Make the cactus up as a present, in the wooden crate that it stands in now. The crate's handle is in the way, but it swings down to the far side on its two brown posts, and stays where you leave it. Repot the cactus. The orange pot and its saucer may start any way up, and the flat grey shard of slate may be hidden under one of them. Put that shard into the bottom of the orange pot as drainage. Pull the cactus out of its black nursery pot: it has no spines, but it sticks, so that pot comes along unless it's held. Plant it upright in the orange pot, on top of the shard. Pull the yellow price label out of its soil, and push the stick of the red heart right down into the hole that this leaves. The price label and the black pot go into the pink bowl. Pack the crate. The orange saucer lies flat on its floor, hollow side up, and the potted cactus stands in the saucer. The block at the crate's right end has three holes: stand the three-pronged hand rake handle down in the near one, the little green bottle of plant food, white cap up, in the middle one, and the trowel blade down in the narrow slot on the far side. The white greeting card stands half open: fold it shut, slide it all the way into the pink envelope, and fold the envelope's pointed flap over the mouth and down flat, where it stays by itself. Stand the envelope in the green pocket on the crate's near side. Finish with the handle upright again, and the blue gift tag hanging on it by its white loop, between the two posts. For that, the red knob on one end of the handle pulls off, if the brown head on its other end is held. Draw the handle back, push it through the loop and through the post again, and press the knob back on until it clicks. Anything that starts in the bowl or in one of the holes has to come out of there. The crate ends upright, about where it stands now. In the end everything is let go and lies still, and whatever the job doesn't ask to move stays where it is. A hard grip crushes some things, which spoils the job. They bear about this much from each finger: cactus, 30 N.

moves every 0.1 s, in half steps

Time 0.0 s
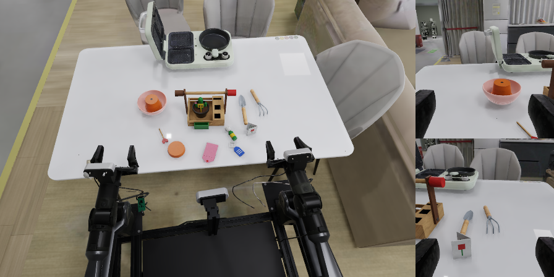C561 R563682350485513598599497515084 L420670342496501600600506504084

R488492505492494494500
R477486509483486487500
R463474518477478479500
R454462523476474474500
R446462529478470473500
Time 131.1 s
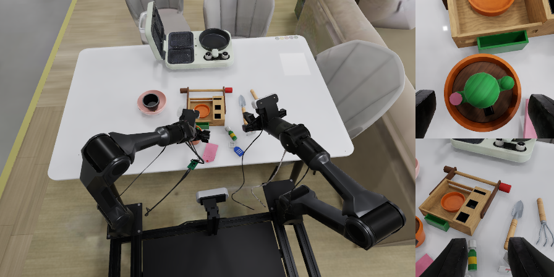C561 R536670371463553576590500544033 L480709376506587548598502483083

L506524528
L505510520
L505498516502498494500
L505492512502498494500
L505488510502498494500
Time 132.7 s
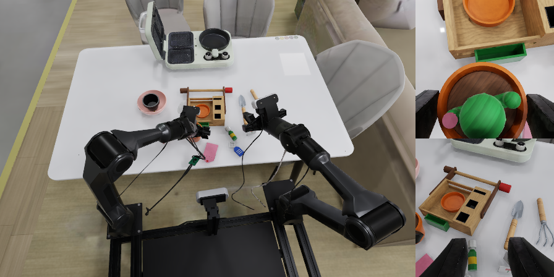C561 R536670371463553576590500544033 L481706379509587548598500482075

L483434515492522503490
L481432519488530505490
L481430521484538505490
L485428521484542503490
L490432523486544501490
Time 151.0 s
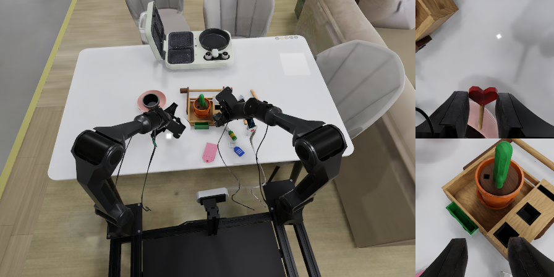C561 R508696387449574544567501575033 L458708390497583555445545430022

L536442560529478456500
L538440559529478454500
L541438557527480452500
L543436555525480449500
L543432553523482449500
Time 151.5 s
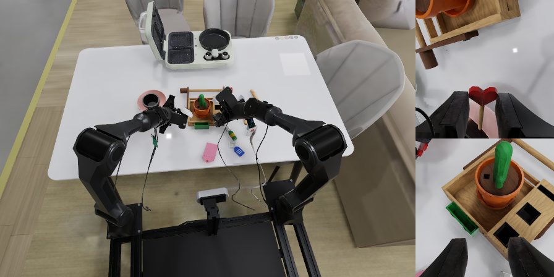C561 R508696387449574544567501575033 L462704399507576564473563428022

L545430551523484447500
L545428547521486447500
L547426545522486445500
L549424543520488445500
L550424539518488441500
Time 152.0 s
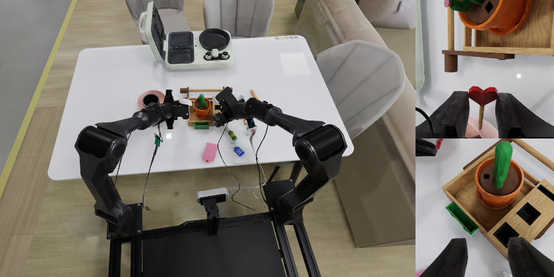C561 R508696387449574544567501575033 L467700405519569570503570429022

L550420537516490441500
L550418535514490441500
L552416531510492439500
L552412529510494439500
L553412523508496440500
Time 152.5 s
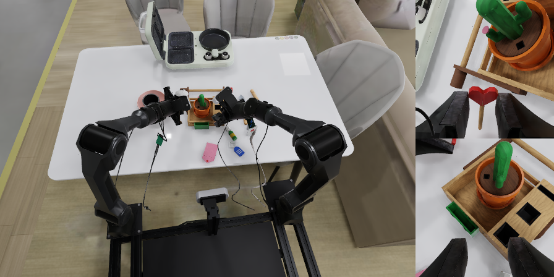C561 R508696387449574544567501575033 L473697409532562572533564430022

L553414521506496440500
L551414517502498440500
L549414515500498440500
L547412511498500440500
L548412507496500442500
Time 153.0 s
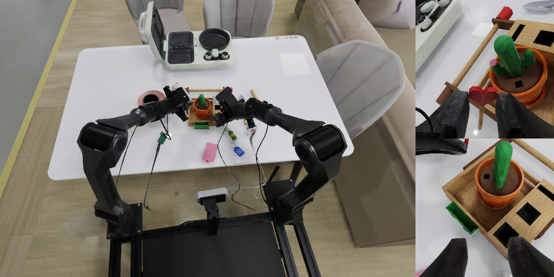C561 R508696387449574544567501575033 L478693410547555569555543428022

L546414505494502441500
L544414503493502445500
L536418504501502458500
L534420504500502462500
L532420502500504464500
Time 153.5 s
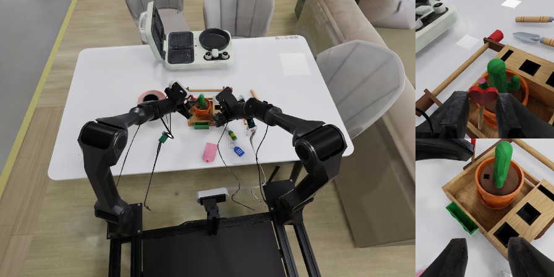C561 R508696387449574544567501575033 L483691409558551564565519426022

L532418502499504460500
L532418500497504460500
L532418500497504460500
L528420502500504466500
L522422503506502474500
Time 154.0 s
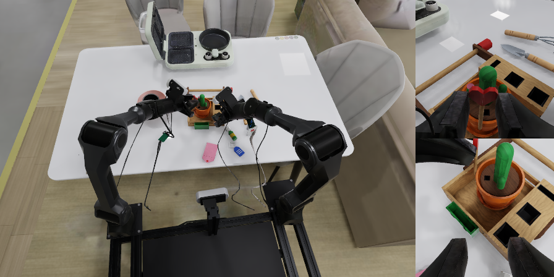C561 R508696387449574544567501575033 L485690408565548559567500426022

L520422505511502481500
L520422507515504483500
L520422507515504485500
L520422507515504485500
L516432505513502487500
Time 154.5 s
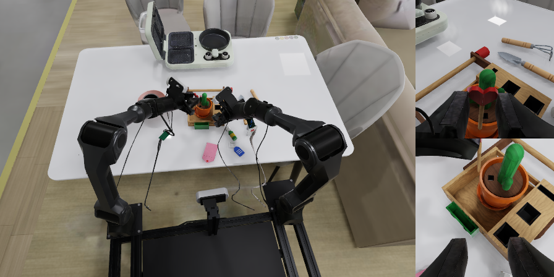C561 R508696387449574544567501575033 L486686409568544559566499425022

L512450503511500491500
L506472502504500494500
L502490502
hold
hold
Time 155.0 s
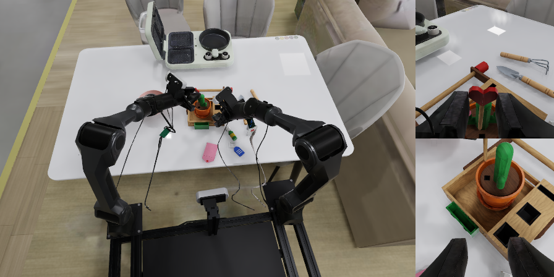C561 R508696387449574544567501575033 L487680409569539561567499425022

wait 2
L502514498
L504522498
L504526498
L504532498496500498500
L504538496
L504536496
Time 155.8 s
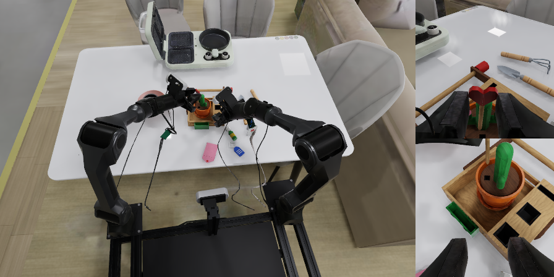C561 R508696387449574544567501575033 L488683410569538561567499425022

L504534496
L504532494
L504532494
L504526494
L504520494
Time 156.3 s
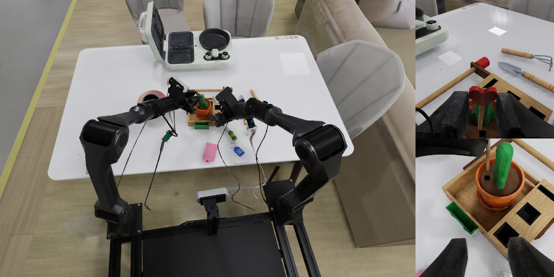C561 R508696387449574544567501575033 L488685410569539562567499426022

L504516494
L503516492
L502516494
L502514494
L502508496
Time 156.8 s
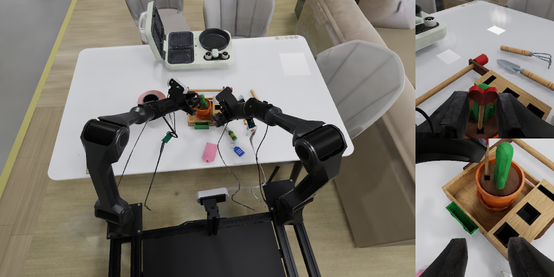C561 R508696387449574544567501575033 L488687409569539561567498425022

L502504498
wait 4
L500502500
L500506500
L502510500
L502514500
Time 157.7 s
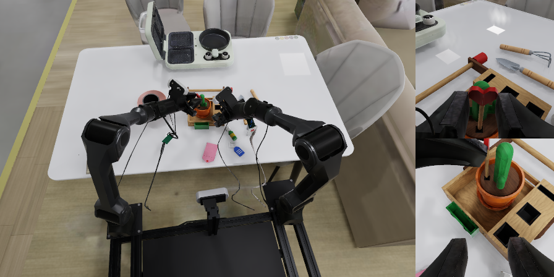C561 R508696387449574544567501575033 L488689409569539561567498425022

L502520500
L500524500
L500526500
L500522500
L502518500
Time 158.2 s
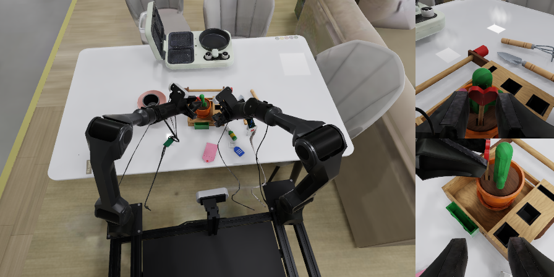C561 R508696387449574544567501575033 L488693409569540561567498426022

L502514500
L502514500
L502514498
L502516498
L500514498
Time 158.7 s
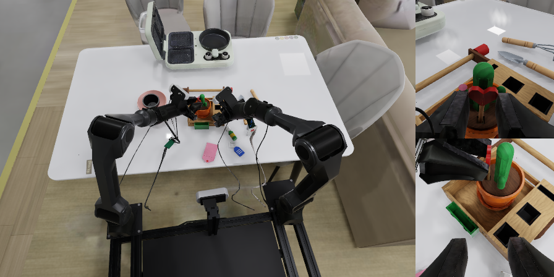C561 R508696387449574544567501575033 L489695410569538561567498426022

L500514496
L500514496
L498514496
L498514496
L498514496
L498512496
L498512496
L498512496
L498510496
L498510498
L498510498
L498508498
L500508498
L500508498
L498508498
L498508498
L500508498
L500506498
L500506498
L500506498
L498506498
L498506498
L500504498
L500504498
L498504500
L498504500
L500504500
L500504500
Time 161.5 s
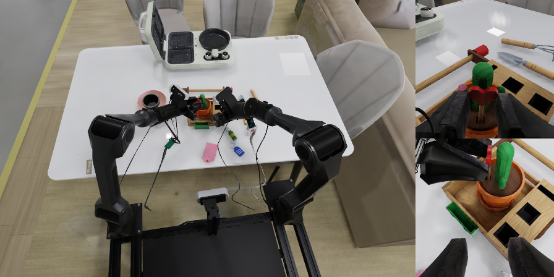C561 R508696387449574544567501575033 L489695409570537561566498425022

R498504496496508500500 L498504500498500500518
R497508490492514497500 L500504498498500500518
R495512482486522497500 L500496502502500498510
R495514480484526495500 L503466510508500495500
R495514478482532495539 L505466510508500495500
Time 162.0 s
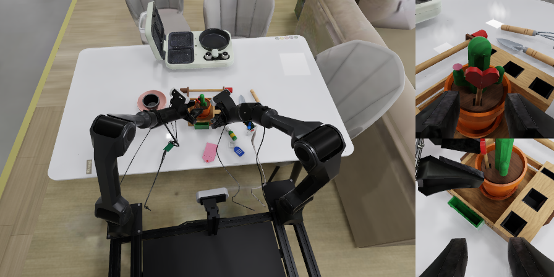C561 R507699383456579543575506565040 L488701408569542559566496425038

R493512478480534495539 L503466510506500494500
R493512478478538495524 L503468510506500494500
R493514478478538493505 L503470508506500494500
R494522476478540493500 L490466497506500496500
R496524476477540490500 L477464485506500496500
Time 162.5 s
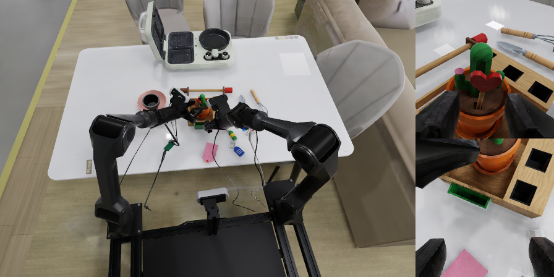C561 R505701376471587539591512540071 L488699408569541559566497425038

R496526476477540489500 L463454478508496501500
R498524476477540489500 L449450477508490503500
R500524476479538489500 L447438485512482507500
R503522478481534487500 L444432492513474511500
R505518484485528487500 L448442499511472511500
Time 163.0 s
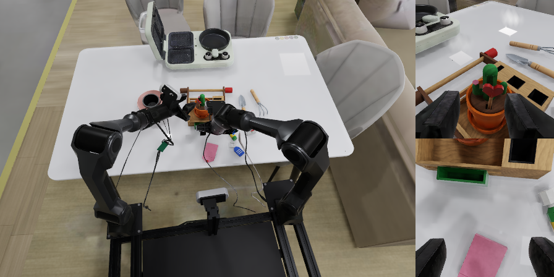C561 R503705370484594530598514512071 L479685404562538569573505432038

R507516484485524487500 L446446493507470508500
R509518485485524487500 L445448484505470508500
R509518483485526487500 L445448477503468508500
R507518478483526487500 L446452467499470508500
R508518476483526487500 L445460456496472508500
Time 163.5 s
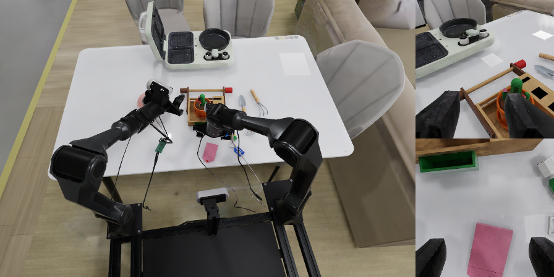C561 R501708366491597522599511492071 L467670400543536583585512450038

R510518477483526487500 L445468452494474508500
R511518479483524485500 L450480443490478505500
R513516481485522485500 L454490435488482503500
R513514481485520485500 L458498431484484503500
R517510487491512487500 L467508426482488501500
